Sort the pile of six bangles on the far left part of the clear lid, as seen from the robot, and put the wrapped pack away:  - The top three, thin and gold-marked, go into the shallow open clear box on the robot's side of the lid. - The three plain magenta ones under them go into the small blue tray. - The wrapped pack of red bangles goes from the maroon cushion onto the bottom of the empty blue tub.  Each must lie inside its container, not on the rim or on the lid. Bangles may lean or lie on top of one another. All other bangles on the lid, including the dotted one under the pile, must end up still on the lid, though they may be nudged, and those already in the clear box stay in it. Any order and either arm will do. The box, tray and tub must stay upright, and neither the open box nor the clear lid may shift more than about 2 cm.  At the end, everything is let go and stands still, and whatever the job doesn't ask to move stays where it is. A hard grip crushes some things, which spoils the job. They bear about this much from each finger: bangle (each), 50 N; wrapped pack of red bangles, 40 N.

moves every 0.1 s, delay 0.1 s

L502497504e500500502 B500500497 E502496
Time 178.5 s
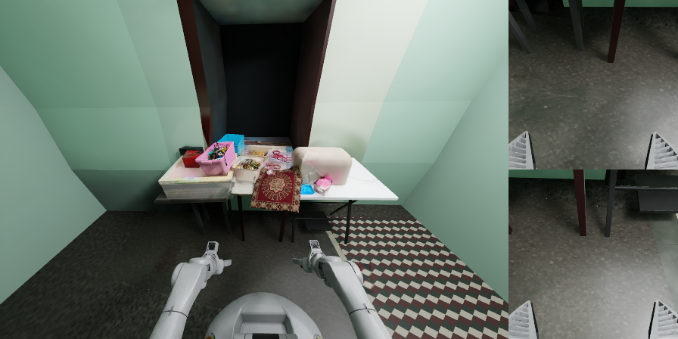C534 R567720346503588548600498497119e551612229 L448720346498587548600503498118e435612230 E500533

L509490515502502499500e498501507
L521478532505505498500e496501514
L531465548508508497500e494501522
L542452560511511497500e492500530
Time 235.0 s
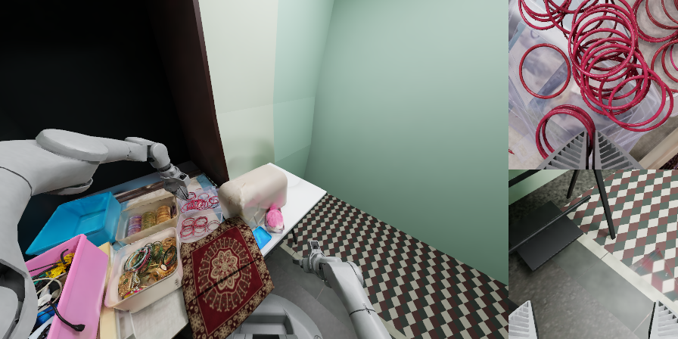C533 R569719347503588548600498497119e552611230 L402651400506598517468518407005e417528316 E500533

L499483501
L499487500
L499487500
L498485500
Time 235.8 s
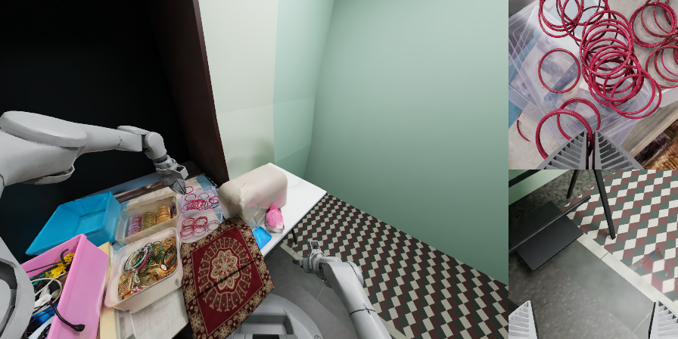C533 R569719347503588548600498497119e552611230 L402640400506598517468518407005e413520313 E500533

L499493501
L499498500
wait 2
L500505499
L500511499
L500514499
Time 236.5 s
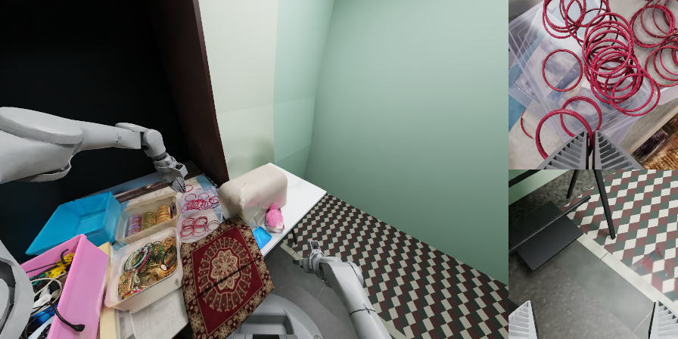C533 R569719347503588548600498497119e552611230 L402639400506598517468518407005e413519313 E500533

L500514500
L501510500
L502509500
L503509501
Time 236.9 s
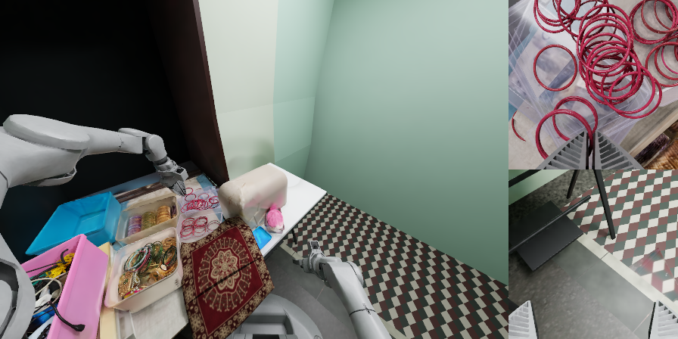C533 R569719347503588548600498497119e552611230 L401644399505598517469518407005e414521314 E500533

L503510500
L503509500
L502507500
L503507501
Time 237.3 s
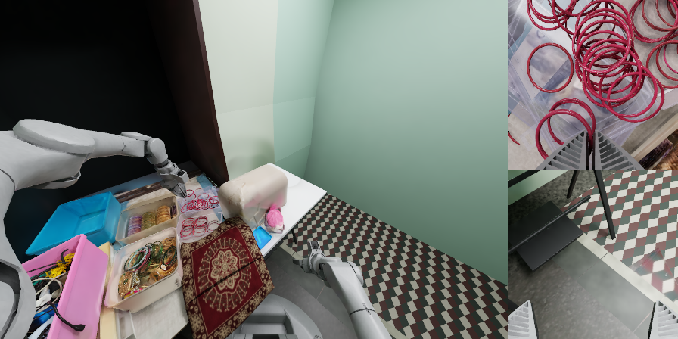C533 R569719347503588548600498497119e552611230 L401647399505598517469518407005e414524314 E500533

L503506501
L503506501
L503505501
L504505501
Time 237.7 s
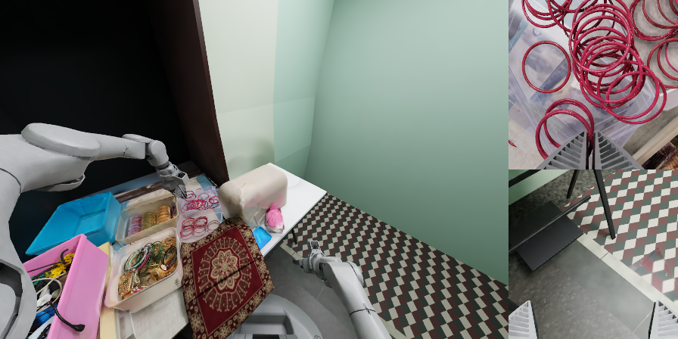C533 R569719347503588548600498497119e552611230 L401650399505598517469518407005e415525315 E500533

L504504501
L504502501
L503502501
L503502501
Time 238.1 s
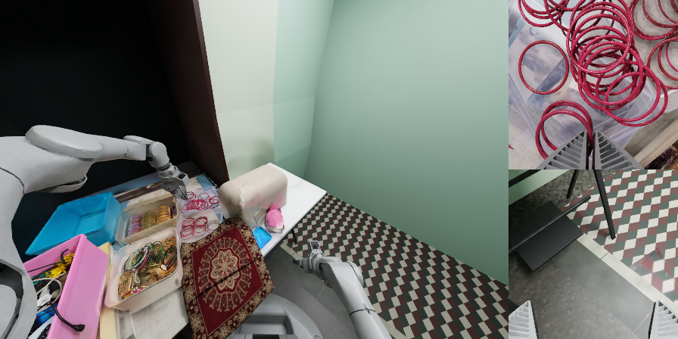C533 R569719347503588548600498497119e552611230 L401651399505598517469518407005e416526315 E500533

L504502501
L504502502
L503503502
L503503501
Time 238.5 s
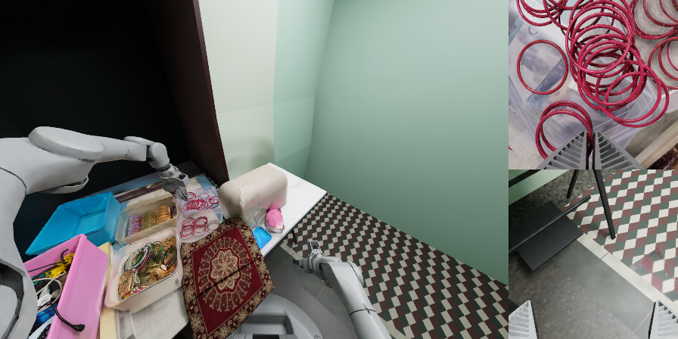C533 R569719347503588548600498497119e552611230 L401652399505598517469518407005e416527315 E500533

L504503501
L504502501
L504502501
L504502501
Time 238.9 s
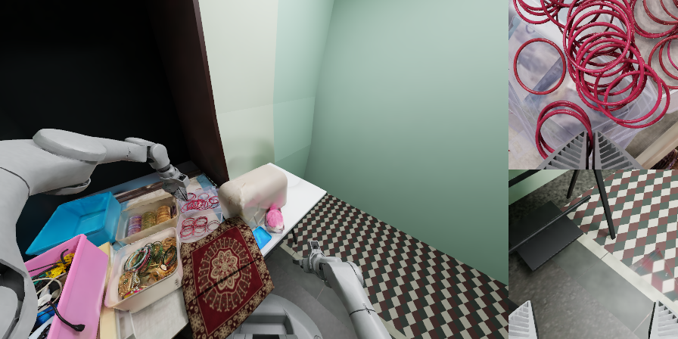C533 R569719347503588548600498497119e552611230 L401653399505598517468517407005e416528316 E500533

L504502501
L504501502500500499514
L504500502500500499513
L504500500500500499508
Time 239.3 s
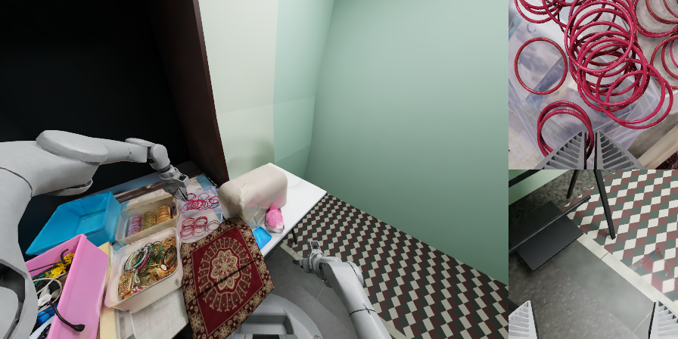C533 R569719347503588548600498497119e552611230 L401653400505598517469518407012e417529316 E500533

L504500499
L502499500
L500499502
hold
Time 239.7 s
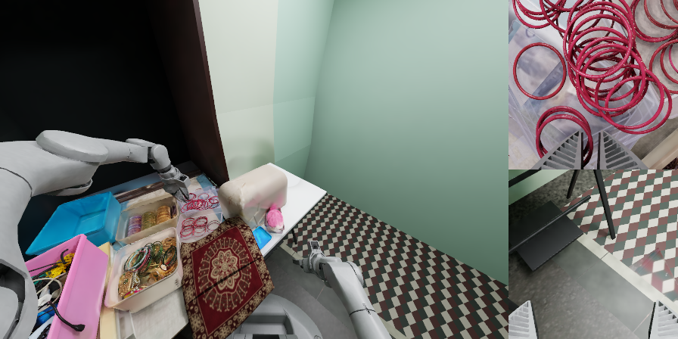C533 R569719347503588548600498497119e552611230 L402654399506598517469518407016e417529316 E500533

hold
L502502500
L501503500
L501502500
hold
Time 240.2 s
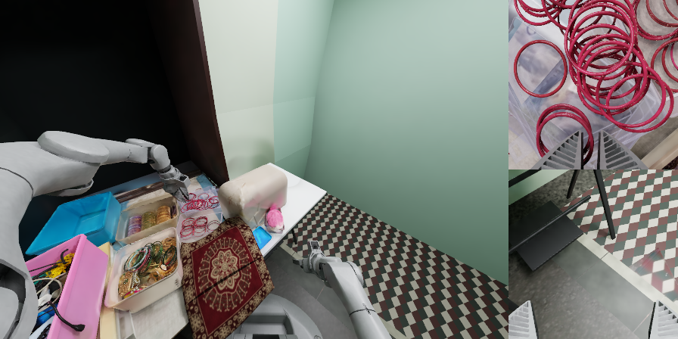C533 R569719347503588548600498497119e552611230 L402654399506598517469518407016e417529316 E500533

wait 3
L502500500
L503500499
L502500499
L499500499
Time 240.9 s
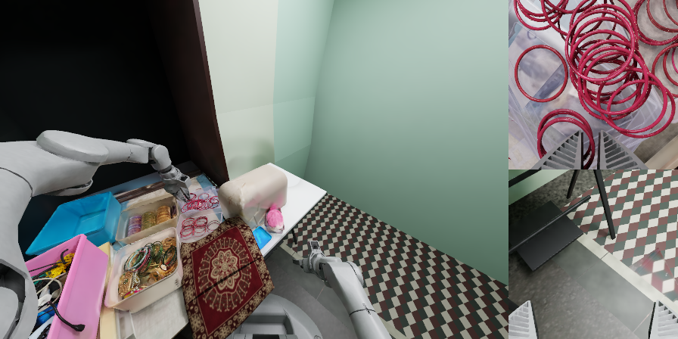C533 R569719347503588548600498497119e552611230 L403654399507598517468518407016e417529316 E500533

L497500499500500501495
L497500499500500501495
L496500500500500501495
L495500500500499501495
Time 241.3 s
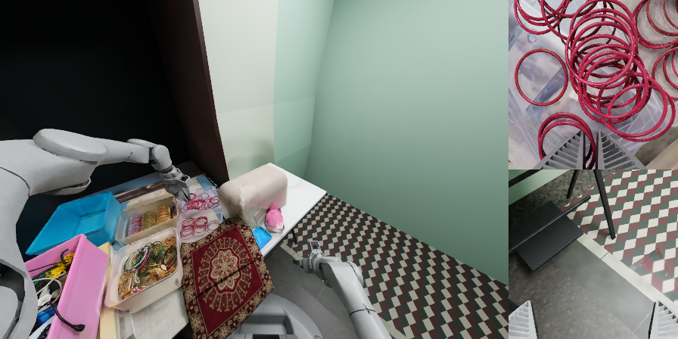C533 R569719347503588548600498497119e552611230 L404654399507598517468518407011e416528316 E500533

L497500499500500500495
L500500499499500500495
L500500499499500500495
L502501499500500500495
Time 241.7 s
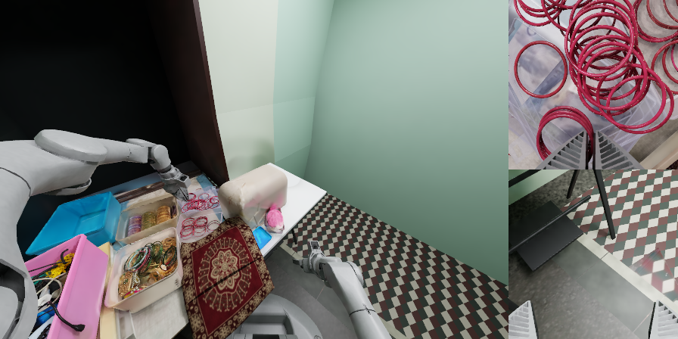C533 R569719347503588548600498497119e552611230 L402654399506598517469518407006e416528316 E500533

L502500499500500500507
hold
L498500500
hold
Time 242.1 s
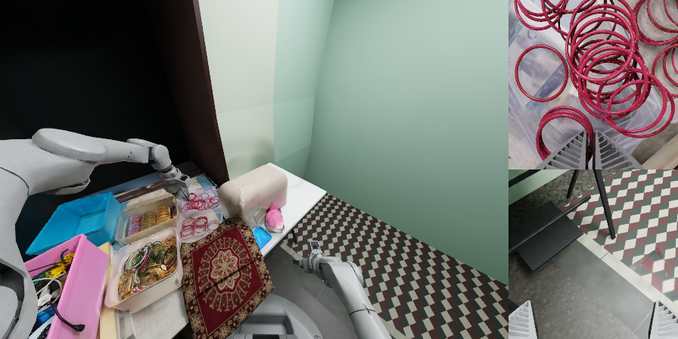C533 R569719347503588548600498497119e552611230 L403654399506598517469518407006e416528315 E500533

hold
hold
L500494500
L500488500
L498484501
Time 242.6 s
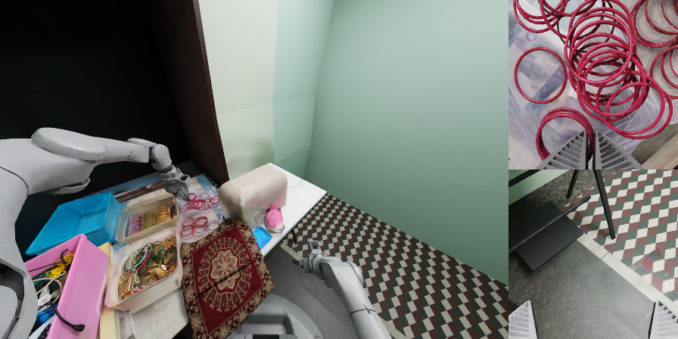C533 R569719347503588548600498497119e552611230 L404653399506598516468517407006e416527315 E500533

L497483502
L498483502
L498487501
L498487501
